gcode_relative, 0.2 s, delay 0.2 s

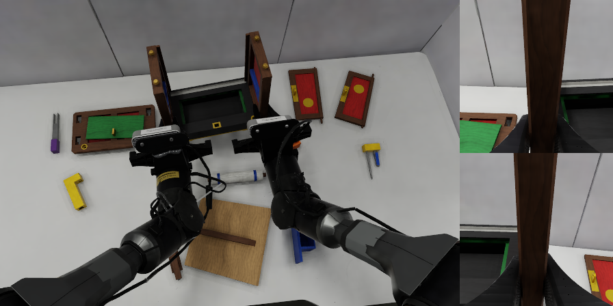R 476 -89 166, 97 11 -23, 13 -99 4, 16. L 460 91 166, 94 8 -32, 8 -100 -2, 16. Camera 156 6 760, 37 -4 -93, -9 -100 1

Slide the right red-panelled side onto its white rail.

T1 G91 G1 X1.8 Y2.7 Z1.1 A-0.4 B0.3 C0.6 S0.0
T2 G91 G1 X0.4 Y1.9 Z0.7 A0.0 B0.0 C0.0 S0.0
